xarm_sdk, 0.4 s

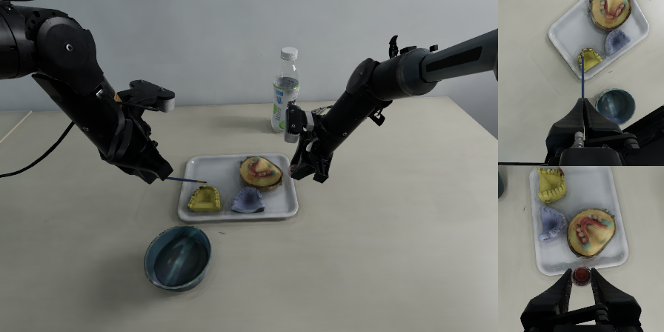R 382 -125 62, 6 44 -90, 99 -12 0, 30. L 282 144 164, 17 -11 -98, -61 -79 -2, 3. Camera -7 -18 464, 71 0 -71, -2 -100 -2
right.set_servo_cartesian([381.8, -124.7, 62.2, 179.8, -26.1, 83.2])
right.set_gripper_position(259)
left.set_servo_cartesian([282.4, 143.9, 163.7, -179.0, -11.4, -37.9])
left.set_gripper_position(24)

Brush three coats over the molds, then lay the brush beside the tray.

right.set_gripper_position(166)
left.set_servo_cartesian([279.8, 142.5, 155.0, -179.3, -11.2, -38.3])
left.set_gripper_position(0)
